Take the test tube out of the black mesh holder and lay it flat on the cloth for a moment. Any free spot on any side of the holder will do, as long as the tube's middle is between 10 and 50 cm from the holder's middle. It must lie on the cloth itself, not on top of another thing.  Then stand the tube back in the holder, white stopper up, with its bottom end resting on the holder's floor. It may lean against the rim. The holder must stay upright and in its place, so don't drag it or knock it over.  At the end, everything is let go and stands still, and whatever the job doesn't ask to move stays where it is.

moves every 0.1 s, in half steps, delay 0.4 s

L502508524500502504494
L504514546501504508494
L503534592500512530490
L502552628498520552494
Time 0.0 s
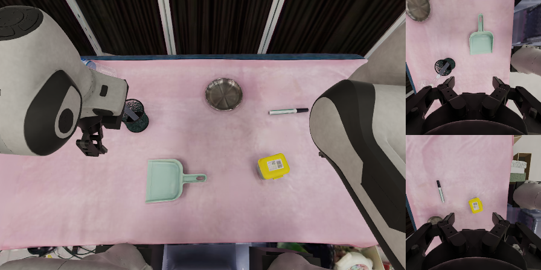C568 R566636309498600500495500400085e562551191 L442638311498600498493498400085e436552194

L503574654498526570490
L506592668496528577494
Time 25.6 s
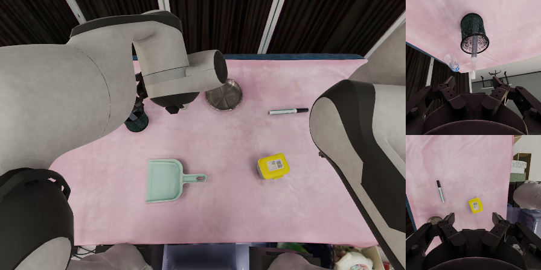C568 R566636309498600500495500400085e562551191 L441660353422559519469489406085e447548258

hold
hold
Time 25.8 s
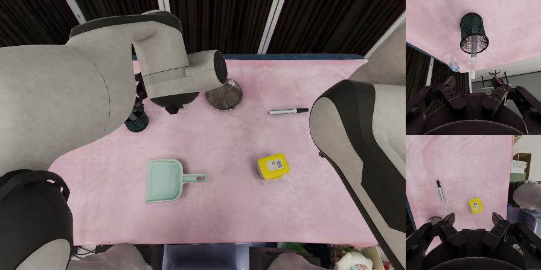C568 R566636309498600500495500400085e562551191 L441659353421559519469489406085e447548257

hold
L502502502
L502502502
L502502502
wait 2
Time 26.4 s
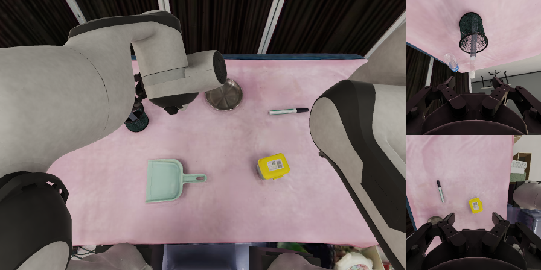C568 R566636309498600500495500400085e562551191 L441659353421559519469488406085e447548257

hold
hold
hold
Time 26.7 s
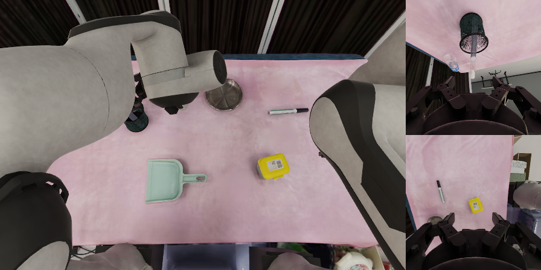C568 R566636309498600500495500400085e562551191 L441659353422559519469489406085e447548257

hold
hold
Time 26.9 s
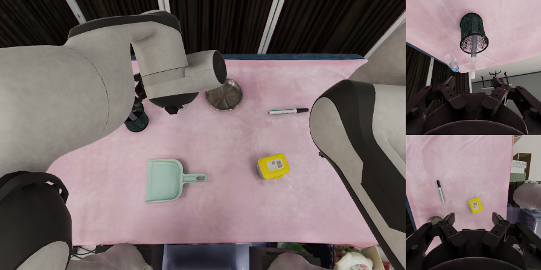C568 R566636309498600500495500400085e562551191 L441659353422559519469489406085e447548257

hold
hold
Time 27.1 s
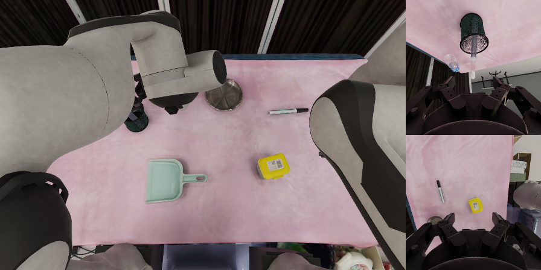C568 R566636309498600500495500400085e562551191 L441660353422559519468489406085e447548257

done
